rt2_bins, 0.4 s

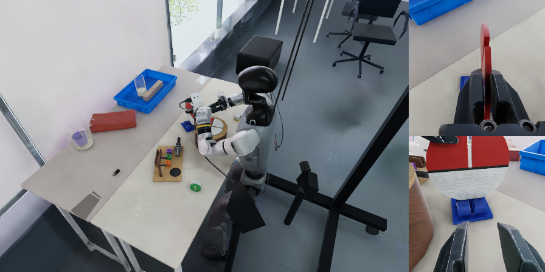R 282 -216 79, 76 59 -26, 61 -79 0, 25. L 341 -122 136, 66 -56 -50, -65 -76 -1, 5. Camera -102 813 966, 26 -66 -70, -93 -38 1

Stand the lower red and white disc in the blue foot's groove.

0 128 128 128 128 128 128 175 128 128 121 128 128 128 255
